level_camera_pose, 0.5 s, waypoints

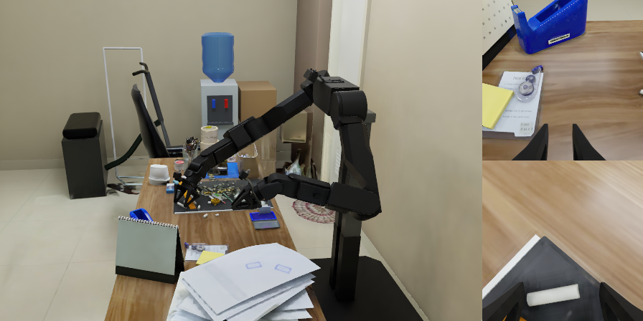R -255 799 1668, -43 76 -49, -74 1 67, 62. L -23 689 1410, -86 50 -5, -6 -1 100, 20. Camera 824, 0 34 94, 100 0 0
R436700667457576451426501567062 L494672602414550495494499600020

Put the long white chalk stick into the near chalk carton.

R437702666458577453425500566032
